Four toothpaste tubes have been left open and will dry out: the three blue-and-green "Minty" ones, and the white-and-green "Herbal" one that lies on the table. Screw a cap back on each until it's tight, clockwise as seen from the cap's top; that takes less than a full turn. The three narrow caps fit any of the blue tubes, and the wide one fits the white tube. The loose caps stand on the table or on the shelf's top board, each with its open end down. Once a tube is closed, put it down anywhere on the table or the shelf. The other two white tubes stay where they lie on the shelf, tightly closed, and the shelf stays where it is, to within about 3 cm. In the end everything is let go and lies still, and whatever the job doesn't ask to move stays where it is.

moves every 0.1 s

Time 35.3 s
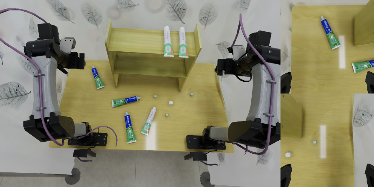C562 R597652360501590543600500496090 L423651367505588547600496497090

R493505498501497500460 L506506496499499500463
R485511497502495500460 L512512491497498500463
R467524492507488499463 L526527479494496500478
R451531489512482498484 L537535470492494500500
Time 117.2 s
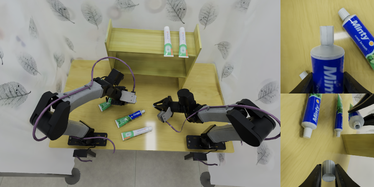C562 R517707337415546525462412529016 L480707346544590509482519403034

R444467509551476506490 L506496502501501496490
R455465515538487509490 L504498501
R464468516527493510504 L502499501
R478472513517498509500
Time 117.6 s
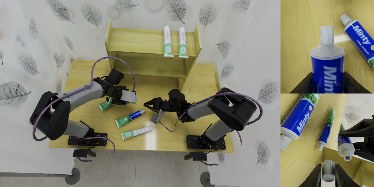C562 R505705339410537522461408495016 L482706347546588509481520404034

R486476511511500508490
R490478508508500507490
R491480506507500506504
R491481506506500506500
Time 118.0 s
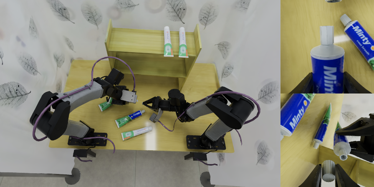C562 R504703340409535524463408491016 L482706347547588509481520404034

R492482505505500506500
R493484505504500505490
R496489503503500503490
R498494501501500502504
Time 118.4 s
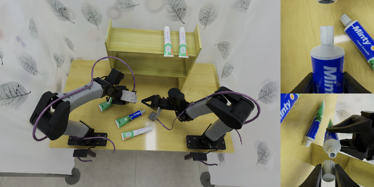C562 R502700341408530525466407488016 L482706347547588509481520404034

R499498500
hold
R500500499499500500490
hold
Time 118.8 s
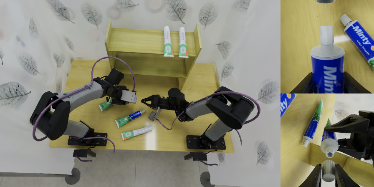C562 R502699341408529525467406487016 L482706347547588509481520404034

R501501499499500500504
R497501500
R494501501
R491501502499500500490
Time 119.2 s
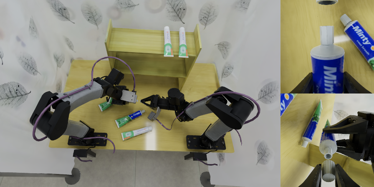C562 R501699341407528525468406487016 L482706347547588509481520404034

R490503504
R493505503499500499504
R497505502
R499503501
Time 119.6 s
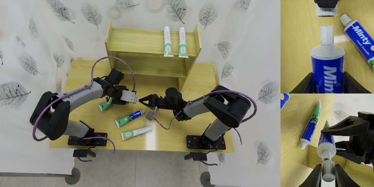C562 R499699342407529524468406487016 L482706347547588509481520404034

R500503501500500499490
R500503501
R500503501500500499504
R500503501
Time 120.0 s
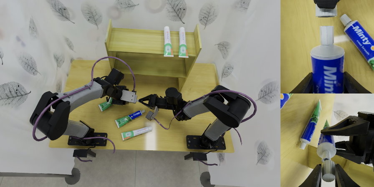C562 R499699342407529524468406487016 L482706347547588509481520404034

R500503501
R500502500500500499490
hold
R501501500500500500504
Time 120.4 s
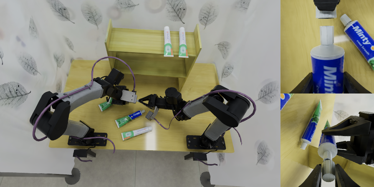C562 R499699342407529524467406487016 L482706347547588509481520404034

hold
R499501500
R498502500500499500490
R496502501
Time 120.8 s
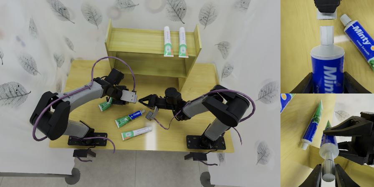C562 R499700342408530524467406488016 L482706347547588509481520404034

R494501502500499501504
R492500501
R491501501
R491501502500500501490
